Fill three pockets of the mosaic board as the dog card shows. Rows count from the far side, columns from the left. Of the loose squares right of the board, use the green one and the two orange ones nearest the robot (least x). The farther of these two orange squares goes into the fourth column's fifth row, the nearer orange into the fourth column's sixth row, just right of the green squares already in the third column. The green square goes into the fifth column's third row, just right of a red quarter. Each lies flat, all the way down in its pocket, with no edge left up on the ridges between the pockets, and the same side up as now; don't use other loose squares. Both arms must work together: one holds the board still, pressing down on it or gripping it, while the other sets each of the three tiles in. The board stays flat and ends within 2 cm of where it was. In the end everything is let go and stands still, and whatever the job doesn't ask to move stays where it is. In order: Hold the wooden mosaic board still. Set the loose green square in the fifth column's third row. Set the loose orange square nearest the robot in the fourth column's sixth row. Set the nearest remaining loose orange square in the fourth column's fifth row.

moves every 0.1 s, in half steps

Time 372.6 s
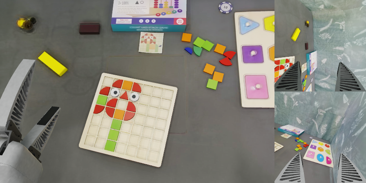C572 R572608254512535593596472498119e520573099 L452591283512540591507408539119e442599125

R495504509498500502460 L502514496501508514460
R490508517496500504460 L501530492501518528460
R484508526496500504460e542538502 L507548487500526540460e387472475
R483506530496500504467e553544503 L511550487502530544460e383464478
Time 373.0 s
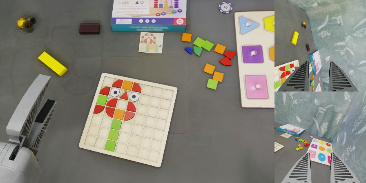C572 R570611257512538592597475498057e523577101 L453597281515541590530411535055e430596122

R475508533497498506476 L508560483501532548460
R479508534497500506495 L508566481499534552474
R479512534497502506500 L508568481499534554490
R480514536497502506500e524552538 L508570481501534554500
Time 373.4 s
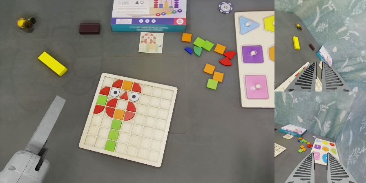C572 R565614263510542590598479498040e527586106 L454611277519545587566428523017e414589120

R481514536495500507500e528554543 L506572481501534554500
R478512536495498507500 L506574479499534554500
R480510536497500506500 L506574479499534552500
R481512534497502506500 L506572481501534548500
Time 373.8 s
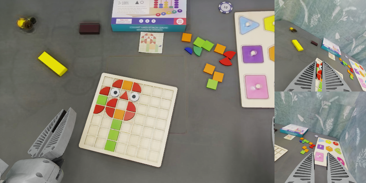C572 R561617269508546589599484499040e530595115 L454626273520551584591458504017e401582123

R483514532496500504500 L506572481500530544500
R485514530496500504500 L504570481500526542500
R486512525496500504500 L503560486500524536500
R486510523496500504500 L503554490501522532500
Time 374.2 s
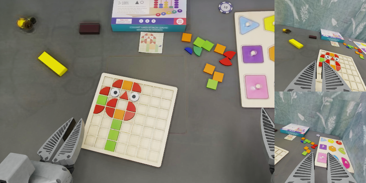C572 R558621274507548587599487500040e530599122 L453640269519556580598485487017e392577128

R488510519 L503550492501518528500
R490510517498502504500 L501546492500514524500
R495508511 L500536496502510518500
R497506508 L498528500501508512500
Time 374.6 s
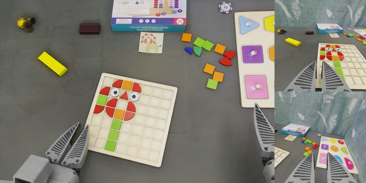C572 R556623277506550587599489499040e530601126 L453650267518559579598499478017e387576133

R499504506 L498518500501506508500
R499500506 L500512502
R498498504 L500506502
R498498502
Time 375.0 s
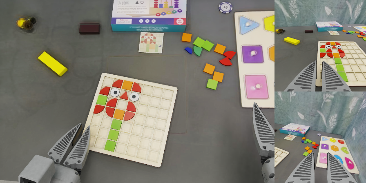C572 R556623277506550586599489499040e529601126 L453652267518560578597502476017e386575134

L498498504
L498498502
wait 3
R498500502e505504508
R493502511e505506510
R486504521502502504500e504508516
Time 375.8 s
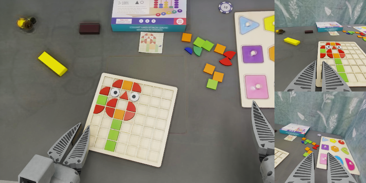C572 R555624279506549587599490498040e529602127 L453652267518559579597502476017e386575134

R483504532504504504500e504510518
R480506540504504504500e504512522
R473506547507506505500e505512528
R471506551507508505500e505512528
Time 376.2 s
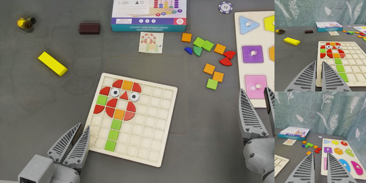C572 R550626287508547588600494494040e530603131 L453652267518559579597502476017e386575134

R471512549505510506500e505514532
R471516549505510506500e507514533
R470520545503512506500e507514533
R472526539501514508500e508514535
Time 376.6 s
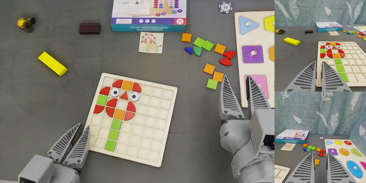C572 R544631295513546588599499485040e531606137 L453652267518559579597502476017e386575134

R475530533499514506500e508512535
R479536526494514505500e506512536
R480538520492514505500e506510538
R485540514492514505500e507510533
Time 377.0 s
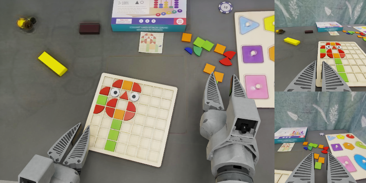C572 R539638298519550584597502476040e532608143 L453652267518559579597502476017e386575134

R489540507492514503500e507508529
R492538501490512501500e507506527
R496534498490510501500e507506525
R498528496492508499500e506504520
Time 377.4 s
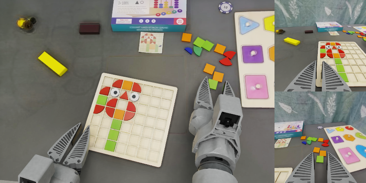C572 R537647298525557578595502468040e533609148 L453652267518559579597502476017e386575134

R498520498494506499500e503504514
R500510500e503502510
Re502502504
hold
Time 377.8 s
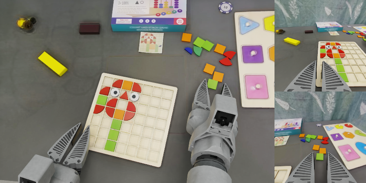C572 R537650297528559576594501465040e533609150 L453652267518559579597502476017e386575134

hold
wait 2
R500500500500500500491 L500504502
R500500500500500500491 L500508502
L502508502
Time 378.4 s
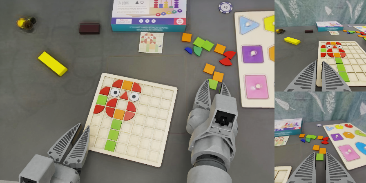C572 R537650297528559576594501465031e533609150 L452653267518559578597502476017e386575134

L502508504
L502508504
L502508504500498500500
L502510502
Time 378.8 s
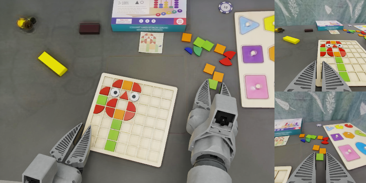C572 R537650297528559576594501465031e533609150 L453655268518559578597502476017e387576135

L500506502
L498506502
L498506502
L500506502
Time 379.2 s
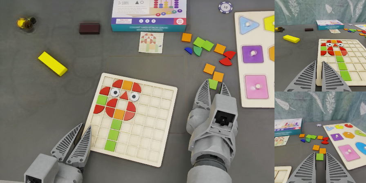C572 R537650297528559576594501465031e533609150 L453656268517559578597502477017e387577135

L502504502
hold
hold
hold
R501506506e500500504
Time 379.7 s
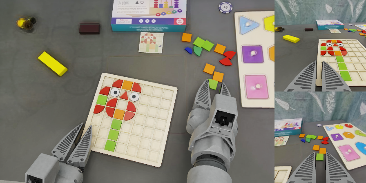C572 R537650297528559576594501465031e533609150 L453656268518559579597502477017e387577135

R501516514e501502510
R502518516e503502512
R505510512e503502508
R507502505
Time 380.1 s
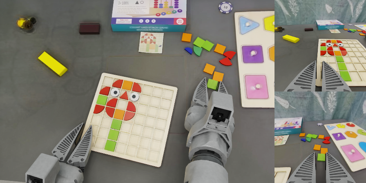C572 R536652299527559576594501465031e533610152 L453656268518559579597502477017e387577135

R506500501
R506500501
R506500501
R504500500
hold
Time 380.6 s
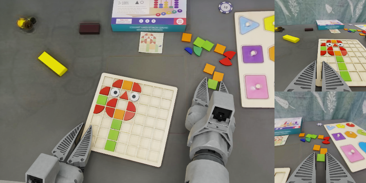C572 R537652299528559576594501465031e534610152 L453656268518559579597502477017e387577135

hold
R502506500e500500498
R502514500e502500498
R502516498e504500498
R504512498e502500498
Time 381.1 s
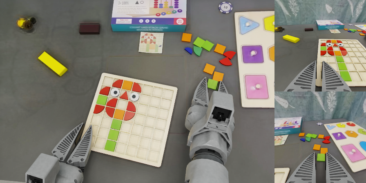C572 R537654300527559576594502465031e534610152 L453656268517559579597502477017e387577135

R502506498
R502504498
R502504498
R502504498
R502504496
R502504496
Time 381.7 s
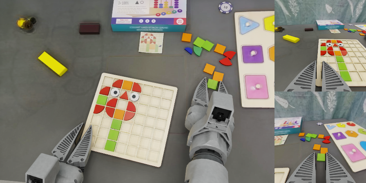C572 R537654300527558576594502465031e534610152 L453656268517559579597502477017e387577135

R502504498
R502502498
R502502498
R502502498
R502502498
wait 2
R502502498500502500495 L500500500500500500495
R502502498500502500495 L500500500500500500495
R500502498500500500494 L500500500500500500494
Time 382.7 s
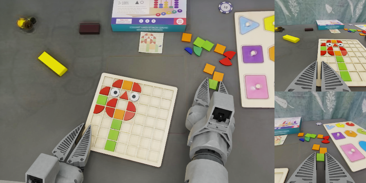C572 R537654300528558576593501464025e534610152 L453656268517559579597502477011e387577135

R496502498500500500494 L500500500500500500495
R496502498500500500494 L500500500500500500495
R496502500500498500494 L500500500500500500495
R496502500500498500495 L500500500500500500495
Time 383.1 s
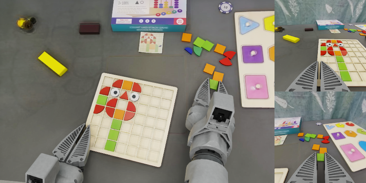C572 R538654300528558576593501464022e534610152 L453657268517559579597502477006e387577135

R496502498498500500495 L500500500500500500495
R498502498498500500507 L500500500500500500507
hold
hold
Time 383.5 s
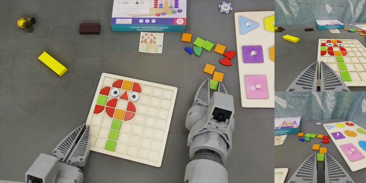C572 R538654300528558576593501464022e533610152 L453657268517559579597502477006e387577135

hold
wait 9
R496494500e500500502
R496480500e498500504
R496474502e498500504
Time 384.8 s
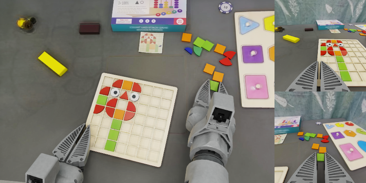C572 R538654299529559575593500464022e533610152 L453657268517559579597502477006e387577135

R497476506e498500504
R495484507
R495490507
R497490506
R497490506
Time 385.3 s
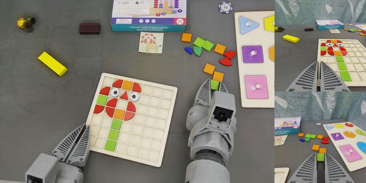C572 R538652299529559575593500464022e533610152 L453657268517559579597502477006e387577135

R497490506
R496494504
R498496502
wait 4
R496498502502498500500e504500498
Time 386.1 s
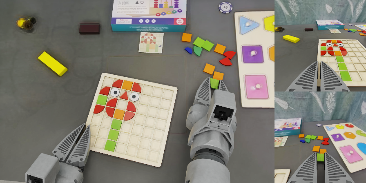C572 R537651299528559576594501465022e533610153 L453657268517559579597502477006e387577135

R491496509504496502500e506502499
R482494520504492502500e509502505
R475492529506488501500e509504509
R468488537508482501500e513504513
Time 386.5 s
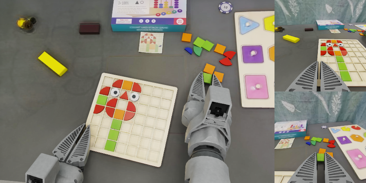C572 R531649304521557580596505472022e535610154 L453657268517559579597502477006e387577135

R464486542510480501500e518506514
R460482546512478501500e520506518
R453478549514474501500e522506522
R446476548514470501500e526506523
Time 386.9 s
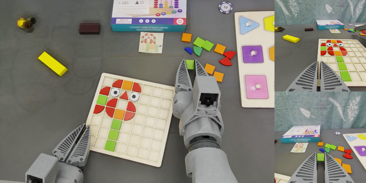C572 R519645313503550587599509491022e538611157 L453657268517559579597502477006e387577135

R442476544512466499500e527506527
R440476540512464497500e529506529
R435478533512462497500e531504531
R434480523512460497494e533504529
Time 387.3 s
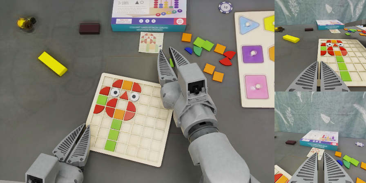C572 R503641320479543588598509519016e543612162 L453657268517559579597502477006e387577135

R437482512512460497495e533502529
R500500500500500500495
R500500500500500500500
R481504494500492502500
